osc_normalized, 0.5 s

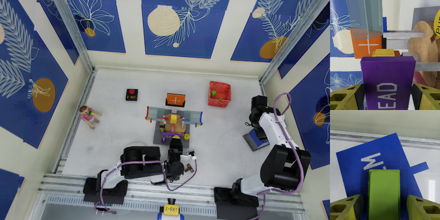R 291 -448 131, 7 -60 -80, -99 -10 -1, 45. L 238 -10 90, 100 -3 -3, -3 0 -100, 49. Camera -119 40 946, 52 2 -85, 7 -100 2

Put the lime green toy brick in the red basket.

[0.000, 0.000, 0.000, 0.000, 0.000, 0.000, 0.07, -0.001, 0.016, 0.068, -0.049, -0.009, 0.000, 0.46]
